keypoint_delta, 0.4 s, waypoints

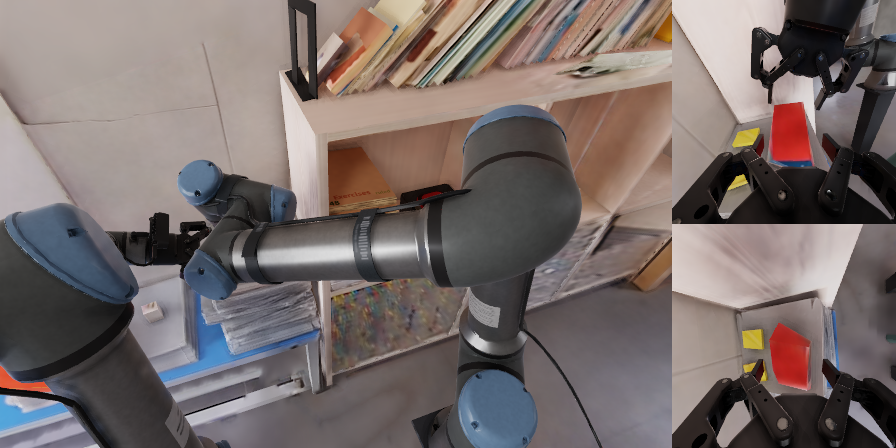R -204 653 606, 8 92 39, 22 37 -90, 87. L -273 673 599, 90 34 29, 23 21 -95, 87. Camera 993, 0 70 72, 100 0 0

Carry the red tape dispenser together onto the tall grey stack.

R496462483499498505500502497 L464475489501502497499500505
